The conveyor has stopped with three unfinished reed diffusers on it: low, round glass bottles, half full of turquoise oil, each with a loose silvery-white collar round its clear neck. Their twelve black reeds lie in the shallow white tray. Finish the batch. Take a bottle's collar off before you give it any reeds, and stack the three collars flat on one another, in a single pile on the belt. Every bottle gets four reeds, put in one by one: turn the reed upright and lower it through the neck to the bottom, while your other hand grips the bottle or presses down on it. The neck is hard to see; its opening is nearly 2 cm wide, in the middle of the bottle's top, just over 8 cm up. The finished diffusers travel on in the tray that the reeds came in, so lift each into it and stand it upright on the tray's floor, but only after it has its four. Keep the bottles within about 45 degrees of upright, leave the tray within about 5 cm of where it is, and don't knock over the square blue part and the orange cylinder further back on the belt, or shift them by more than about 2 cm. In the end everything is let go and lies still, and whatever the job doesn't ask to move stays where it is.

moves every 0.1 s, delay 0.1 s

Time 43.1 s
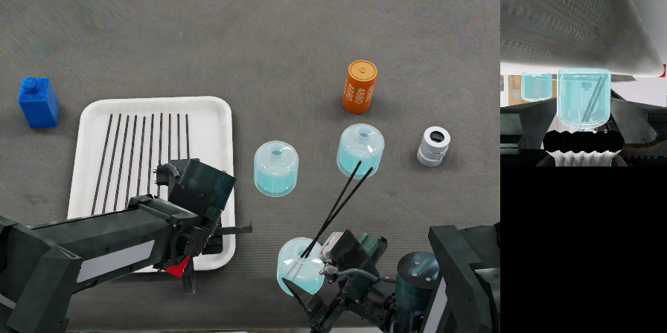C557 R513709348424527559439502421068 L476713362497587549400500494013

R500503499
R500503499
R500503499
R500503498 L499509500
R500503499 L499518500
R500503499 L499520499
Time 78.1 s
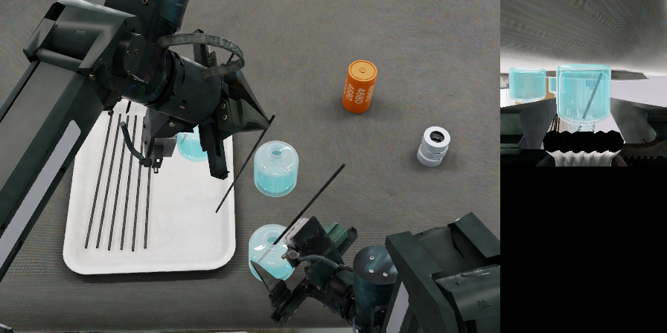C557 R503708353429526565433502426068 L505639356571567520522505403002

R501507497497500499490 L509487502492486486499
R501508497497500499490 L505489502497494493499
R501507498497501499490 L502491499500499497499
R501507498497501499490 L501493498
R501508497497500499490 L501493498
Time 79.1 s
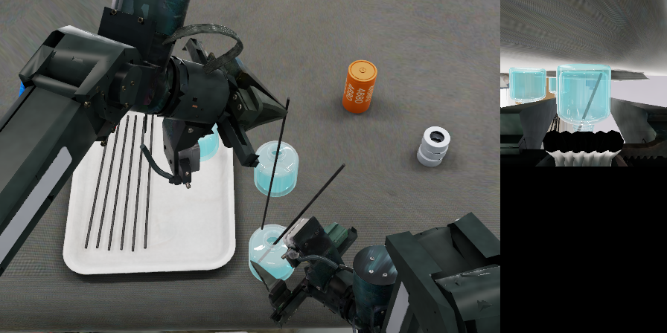C557 R503708353429526565433502426068 L507636357576560525534496406002

R502507498497501499490
R501507497497500499490
R501507497497500499490 L508505500
R501507497497500499490 L517509500
R501507497497501499490 L513511500
R501507498497501499490 L505513501
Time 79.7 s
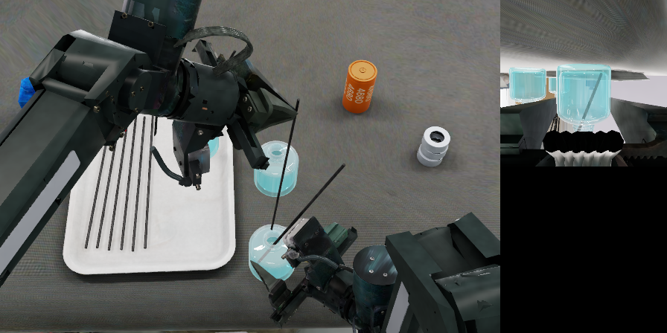C557 R503708353429526565433502426068 L511637356577559524533496406002

R501507498497500499490 L499514502
R501507497497500499490 L498513503
R501507497497500499490 L497518502
R501507497497500499490 L496523502
R501507497497500499490 L496529501
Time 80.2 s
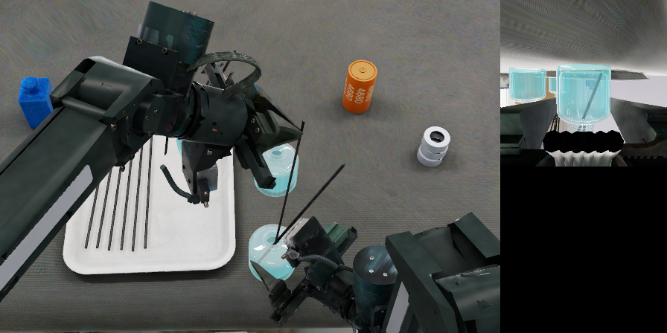C557 R503708353429526565433502426068 L510647355576560523533494406002

R501507497497501499490 L496532501
R501507498497501499490 L497528501
R501507497497500499490 L498523502
R501508497497500499490 L499514502
R501507497497500499490 L499508501
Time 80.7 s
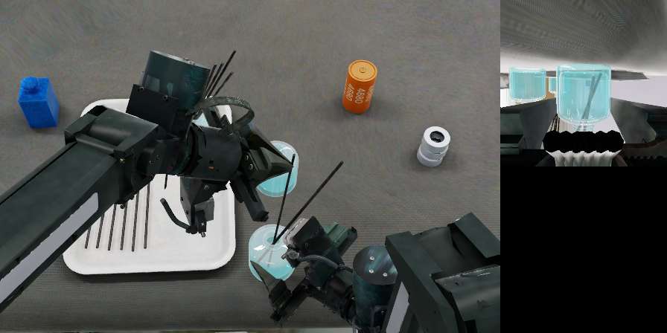C557 R503708353429526565433502426068 L509660355576560524534494406002

R501507497497501499490 L499503501502500499514
R501507498497501499490 L499502501501500500512
R501507497497500499490 L499502501500500501509
R501507497497500499490
R501507497497500499490
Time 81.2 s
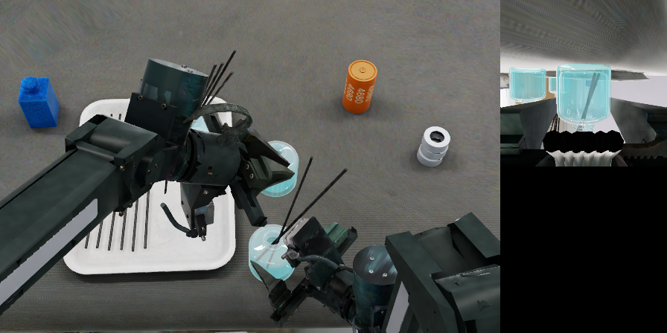C557 R503708353429526565433502426068 L509660355577559524534495406013

R501507497497501499490 L499502501
R501507498497501499490 L486503499504505506500
R501507497497500499490 L473504496508510510500
R501507497497500499490 L464510496514520519500
R501507497497500499490 L464512496519528525500
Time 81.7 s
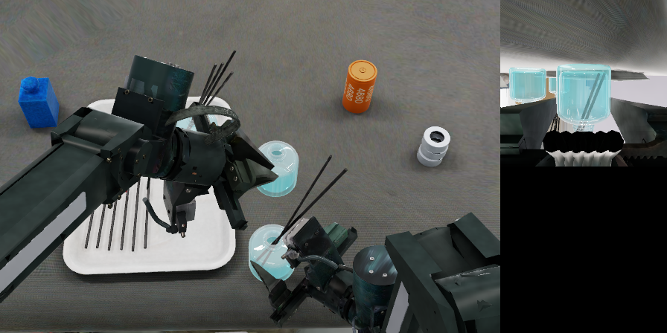C557 R503708353429526565433502426068 L501661354572566521523506403013

R501507498497500499490 L463520498521533529500
R501507498497500499490 L461529499520534530500
R502507497497501499490 L459533502520534530500
R501507497497501499490 L459533504521533530500
R501507498497501499490 L461535507522533530500
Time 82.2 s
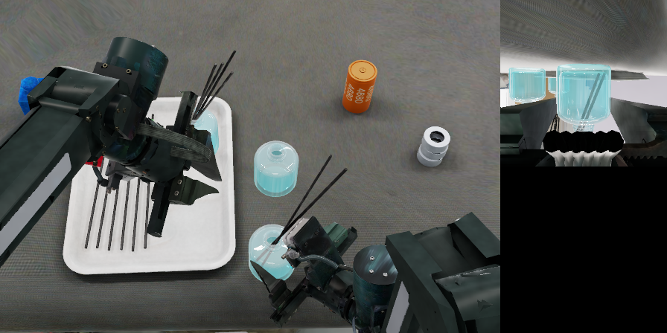C557 R503708353429526565433502426068 L484672355547587515465534413013

R501507498497501499490 L462537509522534530500
R501507498497501499490 L463539512522534530500
R501507498497501499490 L465539514523534530500
R501507498497501499490 L469538515524533530500
R501507498497501499490 L472536516525533529500
